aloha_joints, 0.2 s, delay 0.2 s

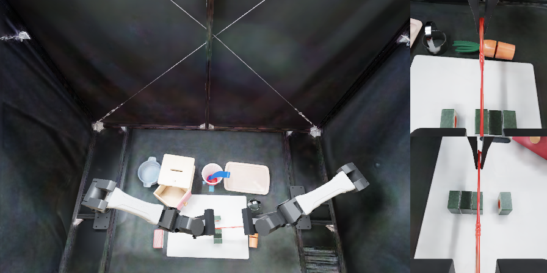R joints 26 68 47 -32 14 18, -100 -194 121, -3 63 -78, 100 6 1, 6. L joints -15 109 76 -10 -13 -13, -107 -24 105, 2 -76 -65, -100 -5 2, 4. Camera -237 0 1246, 44 -1 -90, 0 -100 1
[-0.269, 1.896, 1.335, -0.174, -0.233, -0.233, 0.05, 0.451, 1.183, 0.817, -0.563, 0.251, 0.315, 0.08]

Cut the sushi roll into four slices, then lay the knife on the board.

[-0.303, 1.922, 1.362, -0.199, -0.271, -0.260, 0.00, 0.508, 1.213, 0.833, -0.560, 0.302, 0.394, 0.00]
